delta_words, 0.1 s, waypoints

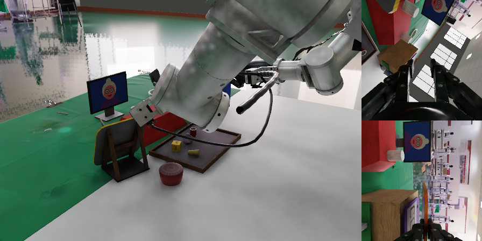R 129 310 1130, -71 20 67, -14 -98 14, 5. L -54 290 878, -17 27 95, -56 -82 13, 30. Camera 501, 0 40 91, 100 0 0

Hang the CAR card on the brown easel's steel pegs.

R left 40 up 30 near 40 tipnear 5 ccw 7 tipright 3 close 5 L left 1 tipaway 0 close 1
